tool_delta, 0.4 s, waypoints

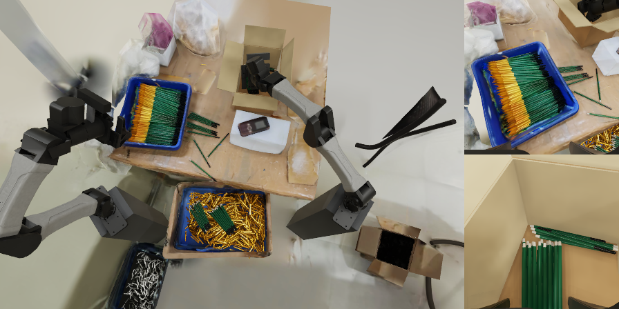R 100 966 728, -14 64 75, 99 5 13, 73. L -360 735 367, 39 66 64, 86 0 -52, 73. Camera 1000, 1 93 36, 100 -1 0

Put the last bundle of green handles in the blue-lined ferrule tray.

R481504510498495498501 L500500500500500500501
